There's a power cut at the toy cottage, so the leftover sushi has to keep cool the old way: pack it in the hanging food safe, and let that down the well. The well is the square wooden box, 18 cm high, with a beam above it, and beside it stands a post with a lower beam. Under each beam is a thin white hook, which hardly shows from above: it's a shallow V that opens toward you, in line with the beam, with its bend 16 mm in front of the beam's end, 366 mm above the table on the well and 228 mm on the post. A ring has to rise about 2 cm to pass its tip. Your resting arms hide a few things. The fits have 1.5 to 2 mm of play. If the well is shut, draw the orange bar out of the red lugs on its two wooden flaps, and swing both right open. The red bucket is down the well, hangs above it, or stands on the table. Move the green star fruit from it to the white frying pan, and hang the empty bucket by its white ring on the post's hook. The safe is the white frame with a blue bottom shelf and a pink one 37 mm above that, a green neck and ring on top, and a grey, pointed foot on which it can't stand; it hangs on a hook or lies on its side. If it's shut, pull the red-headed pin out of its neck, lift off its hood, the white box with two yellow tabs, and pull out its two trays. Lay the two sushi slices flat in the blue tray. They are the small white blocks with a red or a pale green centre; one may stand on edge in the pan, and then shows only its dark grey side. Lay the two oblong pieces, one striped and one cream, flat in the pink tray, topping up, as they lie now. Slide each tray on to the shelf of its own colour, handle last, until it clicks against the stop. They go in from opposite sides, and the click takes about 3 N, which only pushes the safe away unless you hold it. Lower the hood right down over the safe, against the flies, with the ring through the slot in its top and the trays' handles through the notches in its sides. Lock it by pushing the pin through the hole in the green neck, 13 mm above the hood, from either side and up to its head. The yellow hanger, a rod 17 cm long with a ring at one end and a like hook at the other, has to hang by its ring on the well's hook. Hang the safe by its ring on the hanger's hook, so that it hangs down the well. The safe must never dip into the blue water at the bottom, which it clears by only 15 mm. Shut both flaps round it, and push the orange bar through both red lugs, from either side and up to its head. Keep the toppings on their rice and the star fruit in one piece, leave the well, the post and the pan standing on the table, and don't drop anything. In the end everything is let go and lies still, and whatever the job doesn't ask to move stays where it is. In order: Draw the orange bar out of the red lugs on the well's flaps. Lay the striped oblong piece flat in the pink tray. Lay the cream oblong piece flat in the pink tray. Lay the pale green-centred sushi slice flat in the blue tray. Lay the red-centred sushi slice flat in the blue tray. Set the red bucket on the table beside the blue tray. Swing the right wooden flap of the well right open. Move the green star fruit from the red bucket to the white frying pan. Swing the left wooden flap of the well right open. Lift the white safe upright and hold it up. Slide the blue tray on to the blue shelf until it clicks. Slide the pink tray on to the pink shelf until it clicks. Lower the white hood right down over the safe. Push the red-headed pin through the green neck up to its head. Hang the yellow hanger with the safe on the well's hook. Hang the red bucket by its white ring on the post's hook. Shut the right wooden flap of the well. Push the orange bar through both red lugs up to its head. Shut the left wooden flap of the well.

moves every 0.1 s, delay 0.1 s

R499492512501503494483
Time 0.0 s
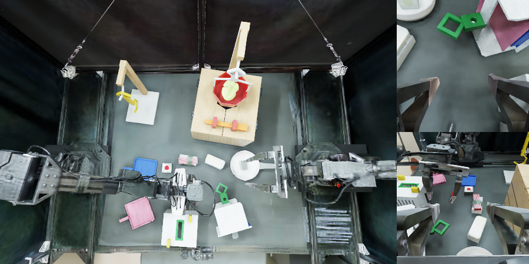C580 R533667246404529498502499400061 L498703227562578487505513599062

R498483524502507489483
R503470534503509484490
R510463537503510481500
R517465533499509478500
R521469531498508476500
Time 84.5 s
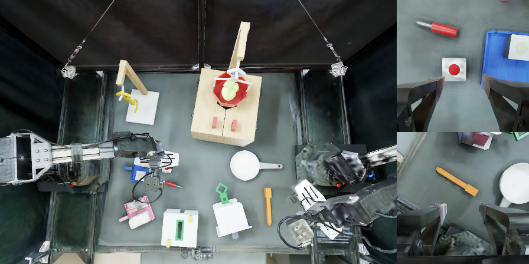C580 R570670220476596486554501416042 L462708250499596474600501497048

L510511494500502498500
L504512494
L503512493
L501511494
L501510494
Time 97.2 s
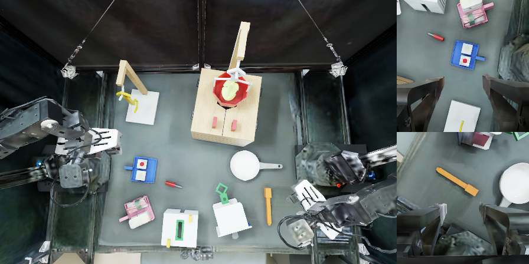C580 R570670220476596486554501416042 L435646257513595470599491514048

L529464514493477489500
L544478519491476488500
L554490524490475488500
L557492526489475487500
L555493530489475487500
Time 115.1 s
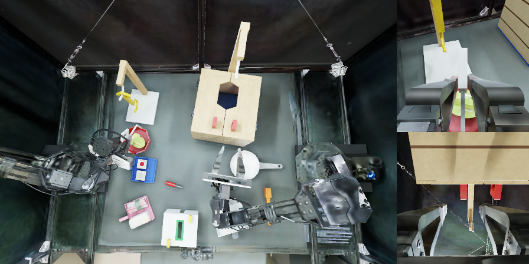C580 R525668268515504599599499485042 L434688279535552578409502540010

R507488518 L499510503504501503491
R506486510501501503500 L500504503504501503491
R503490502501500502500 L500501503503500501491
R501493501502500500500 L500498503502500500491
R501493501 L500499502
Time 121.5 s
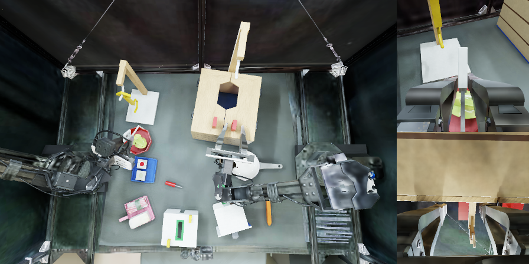C580 R528666285517502599599498483042 L434691279537551578409503541010

R502495501 L499500503503500502491
R502496502 L499500503503500502491
R501497501 L499500503503500502491
L499500503503500502491
R502499501 L499500503503500502491
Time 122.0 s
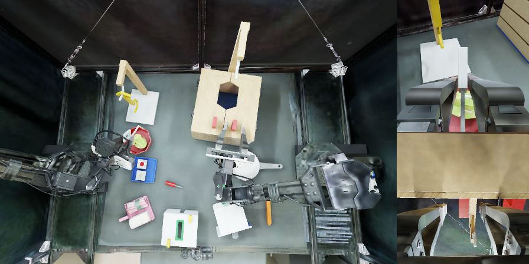C580 R528665285517502599599499483042 L434691279537551578409503541010

R502499501 L500500503503500502491
L500500503503500502491
L499500503503500502491
L500500502503501502491
L499500503503500502491
L500500502503501502491
L500500503503500502491
L499500503503500502491
R500500500500500500494 L499500503503500502491
R499500500500500500494 L499500503503500502491
R500500500500500500487 L500500503503501502491
R500500500500500500487 L500500503503500502491
R500501500500500500487 L499500503503500503491
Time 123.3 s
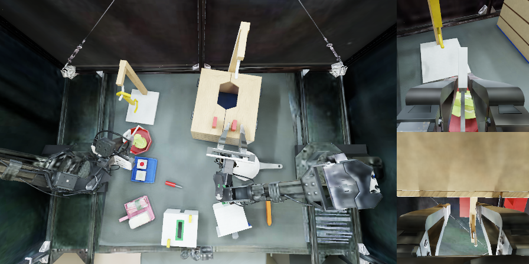C580 R528665286517502599599499483030 L434691279537551578409503541010

R500501500500500500487 L500500503503500502491
R500501500499500500488 L500500503503500502491
R500500500500500500490 L500500503503501502491
R501501500499500500492 L500500503503501502491
R502501500499501500493 L499500503503500502491
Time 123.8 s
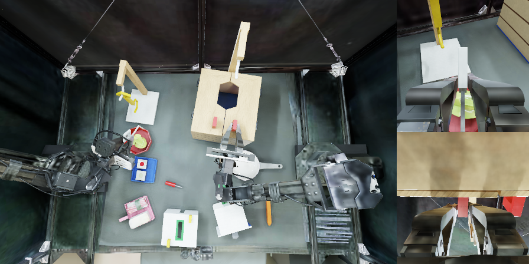C580 R528665286516501599599499484012 L435691279537551578409503541010

R502502500499501499495 L499500503503500502491
R502501500499501500495 L499500503503500502491
R502501499499501500504 L500500503503501502491
R501501499 L499500503503500502491
R501501500 L500500502503500502491
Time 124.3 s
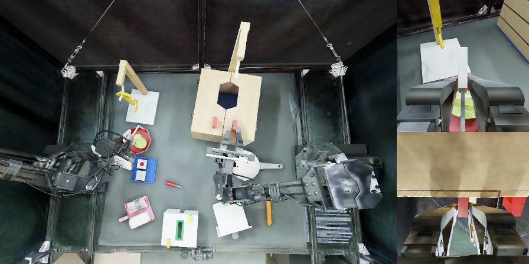C580 R528665286516501599599500484012 L435691279537551578409503541010

L499500503503501502491
R502501500 L500500502503501502491
R502502500 L499500503503501502491
L500500503503500502491
L500500502503501502491
L499500503503501502491
L500500503503501502491
L500500503503500502491
L499500503503500502491
L499500503503501502491
R503498499501500507500 L500500502503501503491
R505496499502500515500 L500500503503500502491
R507492498503500520500 L500500502503500502491
R508490497504500521500 L500500502503501502491
R511489497505500524500 L500500502503501502491
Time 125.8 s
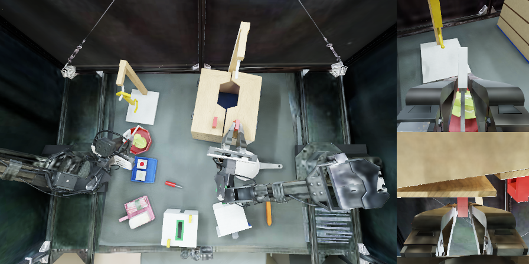C580 R529662285516502599597518484012 L434691279536551578409502541010

R514488497506499527500 L499500503503500502491
R518488497506499531500 L500500503503500502491
R520488496507499534500 L500500502503501502491
R523491495507499535500 L500500502503501502491
R524493495507500535500 L500500502503501502491
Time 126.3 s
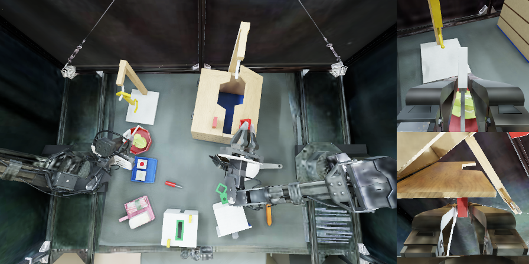C580 R537655284516501599576563487012 L434691279536551578409502541010

R525496495507499535500 L500500502503501502491
R526499495507499536500 L500500502503501502491
R526502495508499536500 L500500502503501502491
R524505495508499535500 L500500503503500502491
R524508495508499535500 L500500502
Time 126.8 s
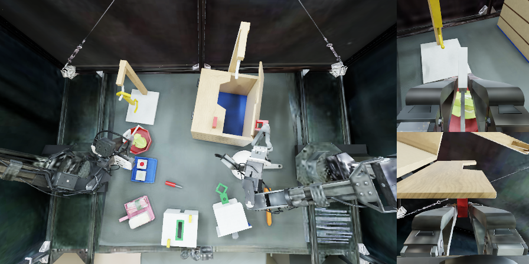C580 R548653282517501599533594493012 L434691280536551578409502541010

R523510495508499535500 L500500502
R521514495508498535500
R519516496509498535500
R517518496509498536500
R515520497509498536500
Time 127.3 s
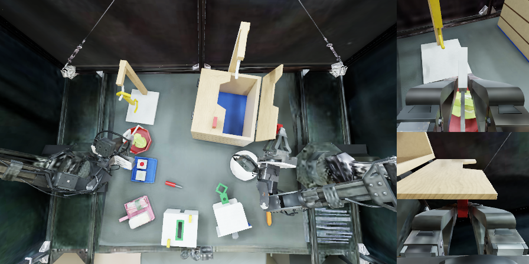C580 R561659280518501598469595505012 L434691280536550579409501541010

R512522497509498536500
R510523497509498536500
R506522497509498532500
R504521498509499529500
R502519499508499524500
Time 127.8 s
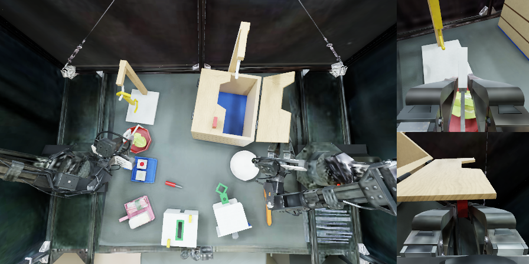C580 R567668279518502598426566512012 L434691280536550579409500541010

R500517499508499521500
R499516499507498520500
R498516499507498519500
R497510499505498512500
R498505499504498504500
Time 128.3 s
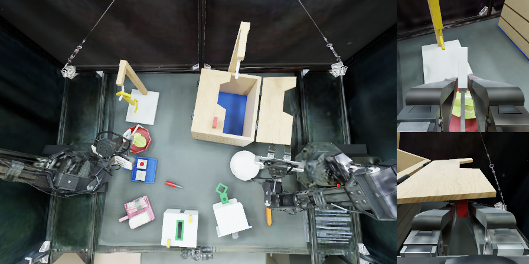C580 R568676279520501598407531518012 L434691280536549579409500541010

R498502499503498500500
R498501499503497499500
R498501499502498499500
R498501499502498499500
R498501499502497499500
R498501499502497499500
R498501499502498499500
R498501499502498499500
R497501499502497499500
R498501499502498499500
R498501499502498499500
R498501499502498499531 L500500500500500500531
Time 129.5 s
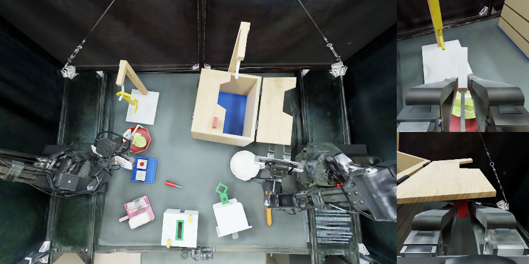C580 R568676279520501598406528519012 L434691280536549579409500541010

R498499499502497499531 L500500500500500500531
R498500499502497499520 L500499500500500500524
R496500499502497499500 L500500499500500500506
R495502493502497499500 L497496493
R493503487502497499500 L495492486499501500500
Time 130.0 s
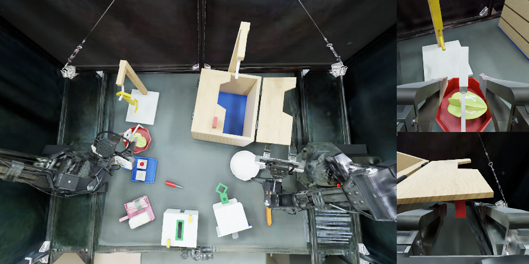C580 R568676279521501598406529520042 L434691280535549580409500541040

R491503483502496499500 L496487479499502501500
R490502482502497499500 L495486477499501502500
R490502482502497500500 L494485476500500503500
R491502482501497500500 L495485475500500504500
R491501483501497500500 L496486476501500507500
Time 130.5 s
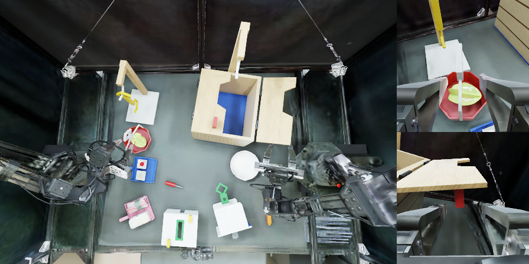C580 R568676273520500598407530520042 L432685272535550579409497542040

R491500484500497500500 L498487477502501509500
R491498485 L498487479502501510500
R490498486499497501500 L499487478501501510500
R490497486499497501500 L499487478501501510500
R490495485498498502500 L499487478501501510500
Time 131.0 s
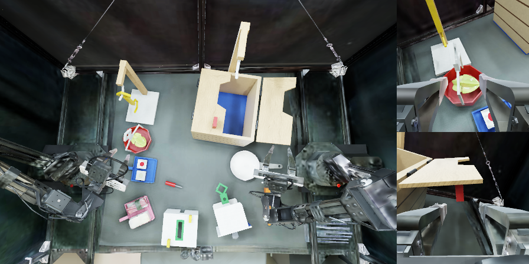C580 R566675268520502598406530519042 L432679263529552581411484542040

R489488483494498502500 L497487477501501513500
R487482482491498502500 L496487476500502516500
R485480480488499503500 L495488478500502519500
R483481478487499503500 L496489480499502521500
R481487474484499504500 L496491483498503524500
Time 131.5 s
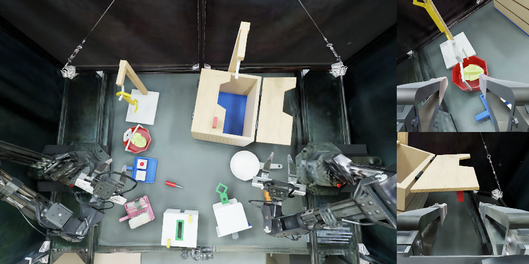C580 R564669261522515596407531517042 L431673254517556581419462544040

R479493470482498505500 L496493487498503526500
R477502466481498504500 L498496492496503526500
R475508463481498503500 L500498495495504527500
R473509460481497504500 L501499497493504526500
R473509459481496505500 L502499498491505526500
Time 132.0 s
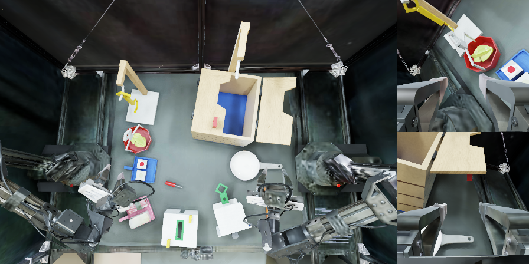C580 R557669248523543587406532509042 L430672249498562578446433551040

R473507457481496505500 L503499498490505525500
R473505456480496505500 L504499498489506524500
R473503455480495505500 L505499498487506523500
R473501454481495506500 L506498498486507523500
R474499452481494506500 L507499499485507522500
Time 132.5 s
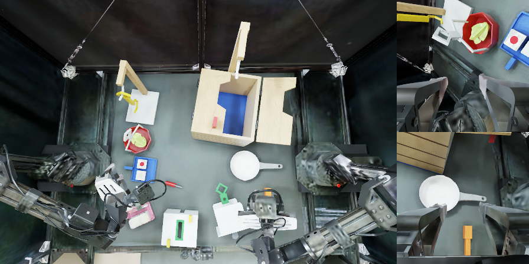C580 R548671231518570569404527497042 L432672249479568570484427566040

R475498452481494506500 L508499499483508521500
R475501451481493507500 L510501500482508519500
R475504450481493507500 L512502502481509518500
R475511452483493507500 L513507506481509516500
R476517454484493506500 L515510509480509515500
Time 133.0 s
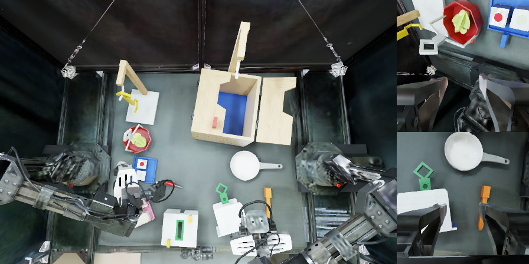C580 R540670213509587548403518485042 L435673250464573558515444581040

R480526459486494505500 L516518515480509514500
R483532465489495505500 L516523521480508512500
R485535470491496505500 L514530527482507510500
R489538474493496504500 L511536531483507509500
R491538478494497503500 L507539534485506507500
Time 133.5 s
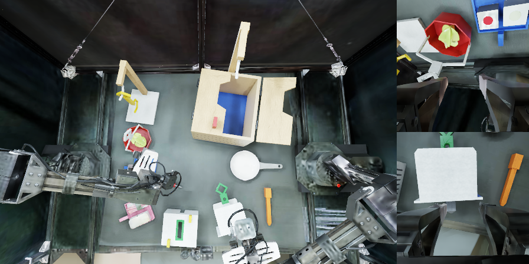C580 R533682197501596526403508476042 L441684259452578541541479589040

R493537480494497503500 L503540535487506505500
R495534483496497503500 L501536531489504503500
R496531486497498502500 L500532526490504502500
R498521490498498502500 L500519515493502501500
R498512494 L499508506497500500500
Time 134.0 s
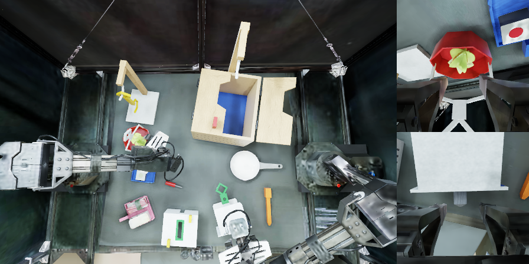C580 R531694190498598518403503474042 L443700273448580531549499587040

R499507496
R499505497 L499499498
R499505498 L500498498
R499504497 L499498498
R499504497 L499499498
R499504497 L500499498
R499504498 L500499498
R499505498 L500498498
R499503497 L499498498
R499504498 L499498498
R499503498 L500498498
R500504498 L500498498
R499503498 L500499498
R499503498 L500498498
R500503498 L500498498
R499503498 L499498498
R500504498 L500498498
R499503498 L499498498
R500503498 L499498498
R499503498 L500498498
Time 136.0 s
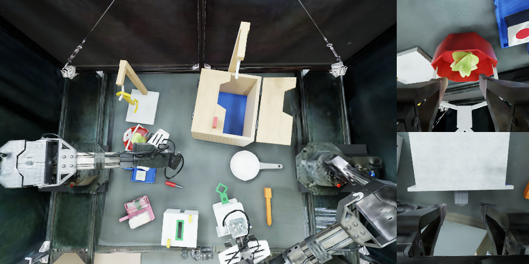C580 R530696189497599517403502474042 L442702274447580530549500587040

R499502498 L499498498
R499502499 L500498498
R500502499 L500498498
R499501499 L500498498
R499501498 L500498498
R499501498 L499498498
R500502499 L500498498
R499501498 L500498498
R499501499 L500498498
R499501498 L500498498
R500502499 L500498498
R499501498 L500498498
L499498498
L500498498
R499501498 L500498498
R499501498 L496503501499500496518
L492507503499499495518
L488513505499498497510
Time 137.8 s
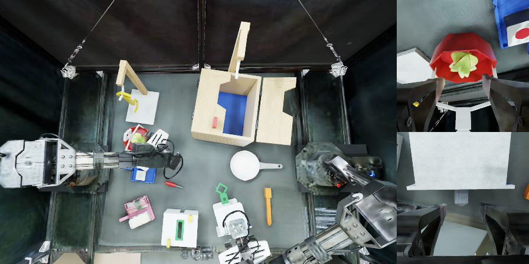C580 R531697189497598517404502473042 L441703274449581530550500587052

L487516507
L489514506
L491513506500498500500
L492512505
L491510504
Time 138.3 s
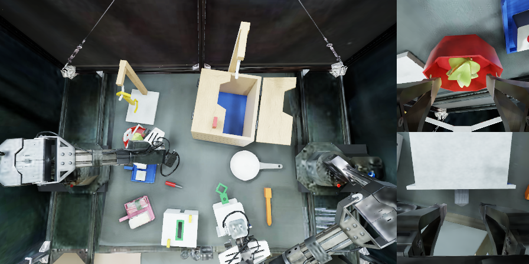C580 R530697189497598518404502473042 L438709276450582528549500587057

L494507503
L495506502
L494506502
L493507503
L493507503
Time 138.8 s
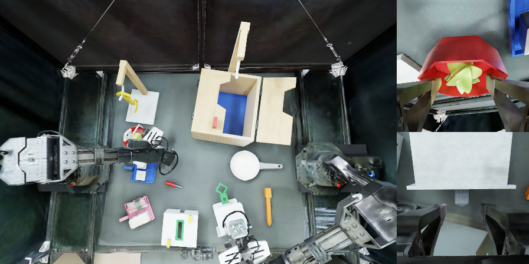C580 R530697189497598518404502473042 L436712277450582528549500587057

L495505502
L496503501
L498501501501499501500
L499502502
L499501502
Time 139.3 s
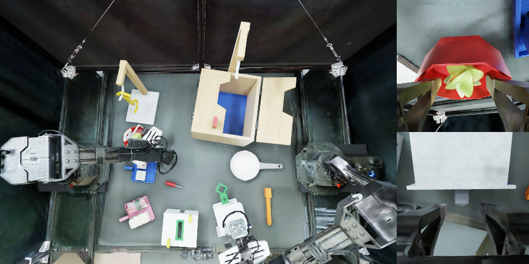C580 R530697189497598518404502473042 L434713278449581528549500587057

hold
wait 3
L500500500500499500495
L500500500500500500495
L500500499500500500493
L500500499499500500493
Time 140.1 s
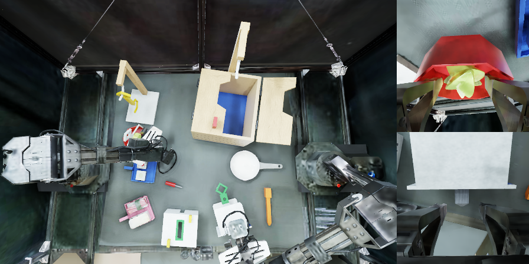C580 R530697189497598518404502473042 L434714279448581529548500588052

L500500500500500500493
L501499500500500500493
L500500500500500500495
L501500500499500500495
L501500500500500500506
